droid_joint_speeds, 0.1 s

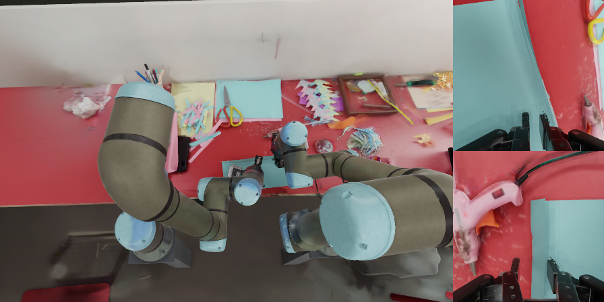R joints 96 -98 153 -161 -91 -88, 315 -153 33, 26 2 -97, -96 -9 -26, 36. L joints -5 -76 146 -173 -52 19, 264 -79 24, 61 -22 -77, 72 -26 64, 15. Camera -172 45 1017, 46 0 -89, -3 -100 -1

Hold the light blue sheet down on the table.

[0.00, 0.04, 0.01, -0.05, 0.00, 0.00, 0.59, -0.01, 0.04, 0.01, -0.04, 0.00, -0.01, 0.83]
